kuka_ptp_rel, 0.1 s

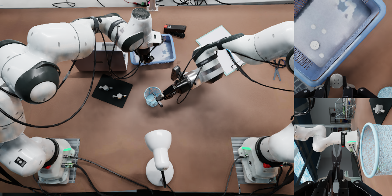R joints 4 38 32 -128 84 108 -71, 247 -15 155, -49 87 0, -1 0 -100, 17. L joints -32 33 -12 -96 8 129 -8, 491 62 118, 0 0 -100, -66 -75 0, 27. Camera -46 29 1028, 32 2 -95, -1 -100 -2

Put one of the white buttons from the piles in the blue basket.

R: GRIP(16.6)
L: PTP_REL {A1 0.00, A2 1.77, A3 0.43, A4 2.29, A5 0.09, A6 -0.24, A7 -0.80}
L: GRIP(0.4)
